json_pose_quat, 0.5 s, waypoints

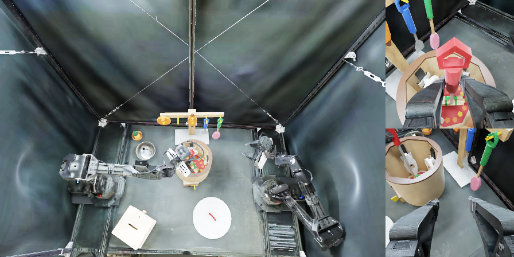R 156 -271 313, 40 76 -51, 89 -46 1, 38. L 128 -11 275, 56 -63 -53, -75 -67 0, 17. Camera -204 -17 1252, 44 0 -90, 3 -100 1
{"right": {"position": [0.156, -0.271, 0.313], "rotation": [0.252, -0.743, -0.452, -0.424], "gripper": 0.038}, "left": {"position": [0.128, -0.011, 0.275], "rotation": [0.199, 0.799, -0.357, 0.441], "gripper": 0.017}}

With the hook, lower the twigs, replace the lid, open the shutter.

{"right": {"position": [0.156, -0.267, 0.309], "rotation": [0.264, -0.744, -0.449, -0.418]}, "left": {"position": [0.132, -0.009, 0.279], "rotation": [0.200, 0.796, -0.354, 0.449], "gripper": 0.000}}
